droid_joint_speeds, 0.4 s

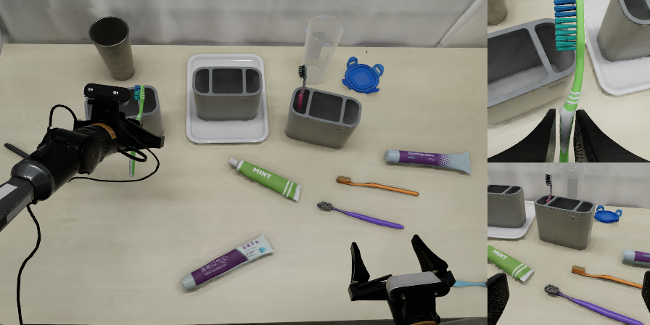R joints 7 0 0 -5 21 2, 177 -277 189, 95 13 -29, 15 -99 4, 99. L joints -17 96 -55 -3 14 -4, 406 180 157, 62 -18 -76, -20 -98 7, 11. Camera 0 -8 879, 43 -3 -90, 2 -100 5

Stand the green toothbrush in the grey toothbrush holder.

[0.00, 0.00, 0.00, 0.00, 0.00, 0.00, 0.00, -0.17, 0.12, -0.33, -0.10, -0.32, 0.05, 1.00]
